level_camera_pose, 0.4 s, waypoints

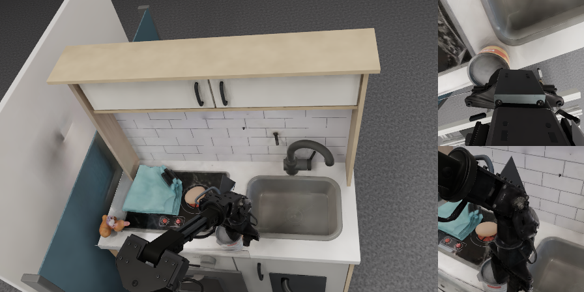R -100 855 399, -2 100 -4, 88 -1 -47, 24. Camera 984, -14 78 61, 99 17 0
R475714350498600496588499453024

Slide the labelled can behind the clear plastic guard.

R485698357502600502589499454048
